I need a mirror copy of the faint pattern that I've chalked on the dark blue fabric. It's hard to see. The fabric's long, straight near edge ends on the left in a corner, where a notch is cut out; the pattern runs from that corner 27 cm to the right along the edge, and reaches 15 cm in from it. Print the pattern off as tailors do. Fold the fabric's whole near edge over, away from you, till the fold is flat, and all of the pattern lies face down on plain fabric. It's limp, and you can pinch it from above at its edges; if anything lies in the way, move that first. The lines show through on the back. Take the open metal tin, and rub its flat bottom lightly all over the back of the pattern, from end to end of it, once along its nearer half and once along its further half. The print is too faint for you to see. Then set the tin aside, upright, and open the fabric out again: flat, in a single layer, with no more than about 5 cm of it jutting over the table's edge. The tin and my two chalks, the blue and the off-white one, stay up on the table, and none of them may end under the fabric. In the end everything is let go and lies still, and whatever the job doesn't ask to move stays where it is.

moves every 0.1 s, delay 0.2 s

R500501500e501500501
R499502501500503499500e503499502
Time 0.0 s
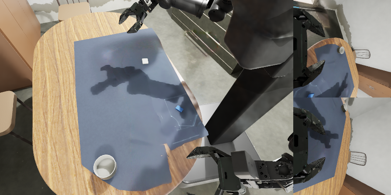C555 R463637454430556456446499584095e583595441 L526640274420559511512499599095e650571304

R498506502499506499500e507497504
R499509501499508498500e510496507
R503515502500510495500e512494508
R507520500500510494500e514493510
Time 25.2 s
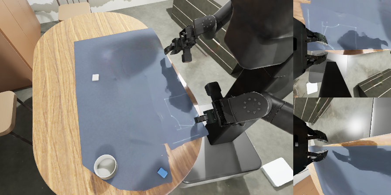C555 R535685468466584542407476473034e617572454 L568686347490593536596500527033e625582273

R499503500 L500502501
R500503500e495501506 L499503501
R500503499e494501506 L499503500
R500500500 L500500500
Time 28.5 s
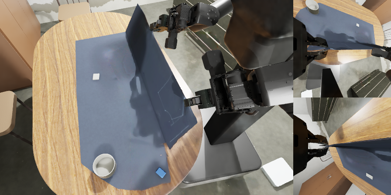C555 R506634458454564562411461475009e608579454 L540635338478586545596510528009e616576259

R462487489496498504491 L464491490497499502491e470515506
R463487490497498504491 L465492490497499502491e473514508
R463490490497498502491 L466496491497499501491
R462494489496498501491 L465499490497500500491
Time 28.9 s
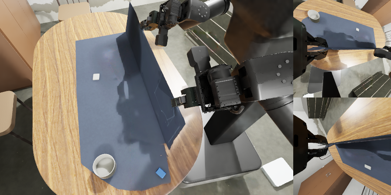C555 R493630454451565558413457475009e598585453 L527631334476588542595513528009e604582260

R462493490496498502491e473514490 L465499490497500500491
R462497490496498501491e472513489 L465501490497500500491
R462500489495498500491 L465503490497499499491
R464500489496498500491 L467504490497499499491
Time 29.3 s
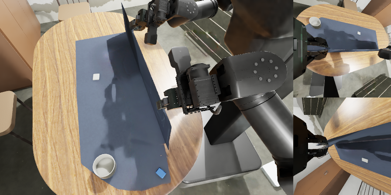C555 R479629450450568553414456475009e588590452 L514630330477589538595513527009e592585262

R464503490496498500491 L467507490497500499491
R464507489495498499491 L467511490496500498491
R466507490496498498491 L469511490496499498491
R466509490496498498491 L470513491497500498491e480503510
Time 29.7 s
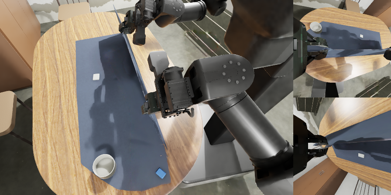C555 R466632446450573547413457475009e576594449 L501633326478591534595512528009e581586264

R466513490496498498491 L470517491497500498491e481503511
R468513491496498498491 L472517491498499498491
R470515491496499498491 L474519492498499498491
R471519491497499497491 L475522492497499497491
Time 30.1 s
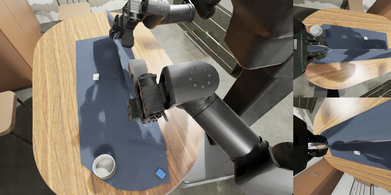C555 R454638442452578542412460474009e564595445 L490639323481593530596511527009e572586267

R473519491497498497491e472497495 L477522492497500497491
R475520492496498497491e473495497 L478523493497500497491
R475523493497498497491 L479526493498500497491
R477523494498499498491 L481526495498500498491
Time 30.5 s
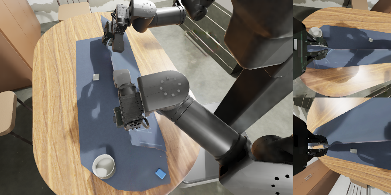C555 R444647439456582536410463475009e554595442 L480648320484595527596508528009e565587271

R480525493497499498491 L484528494498499498491
R482528493497499497491 L485531495498500497491
R484527494497499498491 L487529495498500497491
R485528495497499498491e479493495 L489530495498500498491
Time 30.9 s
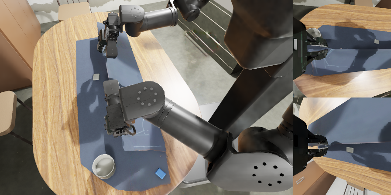C555 R436659437459585532409467474009e545593438 L473660318487596524596506528009e559587277

R488530496498499498491e479492495 L492532496498500498491
R489526497499498499491 L494529498498499498491
R492514498 L496517499
R494511498499500500491 L498514499
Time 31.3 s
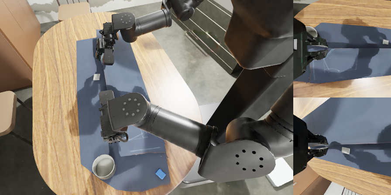C555 R432672435462588528409469474009e538591435 L468672316489597521596505528009e554587282

R495513497 L498516499
R496512497499499500491 L499516498499500499491
R496510498e491495499 L499512498
R496508498 L499509499
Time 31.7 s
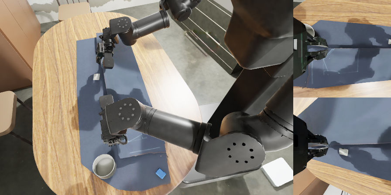C555 R431678435462589527409469474009e535590433 L467679316490597521596504528009e552587286

R496505499 L499508500
R496504499 L499507500
R496504498499500500491 L499506499
R496504498 L499506499
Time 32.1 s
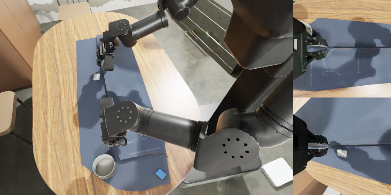C555 R431682435463589526409469473009e532589432 L467683316490597520596504528009e550587288

R495504498 L499506499499500499491e493495500
R496501498 L499504499e493495498
R496498497e496497504 L499500498
R496498497e497497504 L499500498
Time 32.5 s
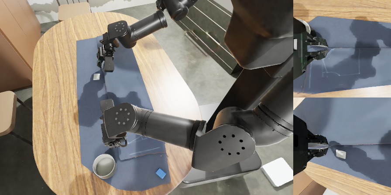C555 R431685435463589526408470474009e531588431 L467685316491598520596503528009e549586289

R496497498
R496497498
R496497498
R498498499
